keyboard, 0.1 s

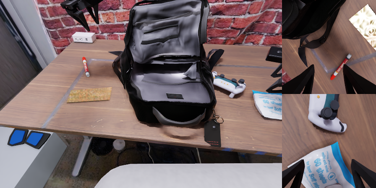R 460 321 370, -12 89 44, 54 -31 78, 69. L -180 183 538, 25 96 11, -60 24 -76, 44. Base. Camera 440, 0 71 70, 100 0 0

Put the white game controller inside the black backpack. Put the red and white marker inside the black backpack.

R> a2 w2 z5 L> a5 f6 i1 e1 j1
